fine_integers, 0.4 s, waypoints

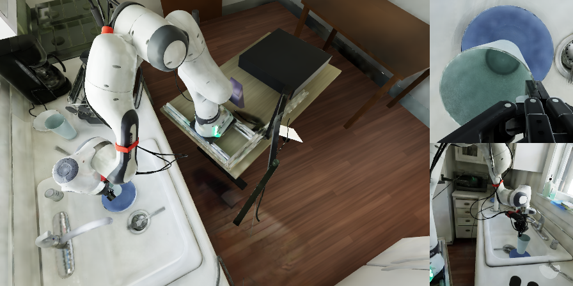R 553 -22 49, 0 -17 -99, -3 99 -17, 3. Camera 408 464 904, -34 -34 -87, -71 71 0
55276,-2245,4876,516,-31251,2631,339

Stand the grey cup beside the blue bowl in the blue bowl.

55983,-2105,2476,796,-31260,2634,48
